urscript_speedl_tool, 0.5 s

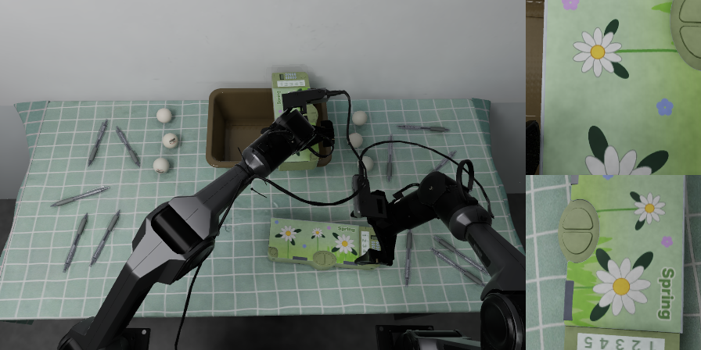R 213 765 217, -42 90 -10, 5 13 99, 99. L 88 731 439, 9 87 49, 99 -14 6, 100. Camera 871, 1 91 43, 100 -1 0

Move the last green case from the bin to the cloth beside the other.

speedl(in_tool([-0.001, 0.001, 0.001, -0.01, 0.00, 0.00]), a=5) # right
rq_move(0) # right
speedl(in_tool([0.000, 0.002, 0.032, 0.00, 0.00, 0.00]), a=5) # left
rq_move(0) # left
